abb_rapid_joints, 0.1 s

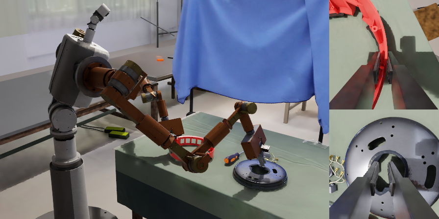R joints 153 -64 -85 -80 11 102 57, 788 -495 73, 36 -21 -91, -77 -61 -16, 12. L joints 2 97 -7 -80 -53 61 -17, 496 -171 41, 4 -48 -88, -100 -8 0, 8. Base. Head -17 48. Camera -223 -1735 884, 37 86 -34, 92 -40 0
T_ROB_R: MoveAbsJ [153.1,-64.0,-84.7,-80.1,11.3,102.2,57.2], vmax, fine, tool0;
T_ROB_R: g_MoveTo 11.6;
T_ROB_L: MoveAbsJ [2.5,96.9,-7.4,-80.1,-53.4,61.0,-17.0], vmax, fine, tool0;
T_ROB_L: g_MoveTo 7.9;
Set_base [0.0,0.0,0.0];
Set_head [-16.6,47.8];

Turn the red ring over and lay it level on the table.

T_ROB_R: MoveAbsJ [152.9,-64.6,-83.9,-80.1,10.3,102.1,56.6], vmax, fine, tool0;
T_ROB_R: g_MoveTo 9.9;
T_ROB_L: MoveAbsJ [2.5,96.9,-7.3,-80.1,-53.4,61.0,-17.0], vmax, fine, tool0;
T_ROB_L: g_MoveTo 0.0;
Set_head [-16.4,47.8];
